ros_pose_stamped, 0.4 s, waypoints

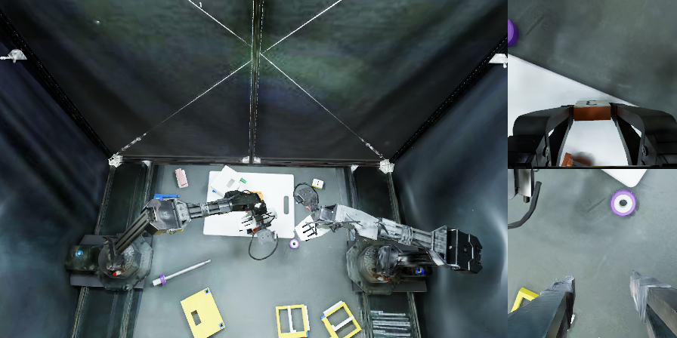R 70 -175 253, 6 25 -97, 49 -85 -19, 32. L 129 -31 25, -25 -8 -97, -36 93 1, 40. Camera -177 10 1254, 42 -2 -91, 2 -100 3
right_pose: {position: {x: 0.0697, y: -0.1748, z: 0.2535}, orientation: {x: -0.960, y: -0.250, z: -0.059, w: 0.113}}
right_gripper: {position: 0.0323}
left_pose: {position: {x: 0.1293, y: -0.0313, z: 0.0249}, orientation: {x: 0.182, y: -0.974, z: 0.017, w: 0.130}}
left_gripper: {position: 0.0396}

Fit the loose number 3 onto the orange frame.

right_pose: {position: {x: 0.0670, y: -0.1753, z: 0.2408}, orientation: {x: -0.962, y: -0.250, z: -0.049, w: 0.096}}
right_gripper: {position: 0.0320}
left_pose: {position: {x: 0.1287, y: -0.0297, z: 0.0240}, orientation: {x: 0.182, y: -0.975, z: 0.019, w: 0.129}}
left_gripper: {position: 0.0554}
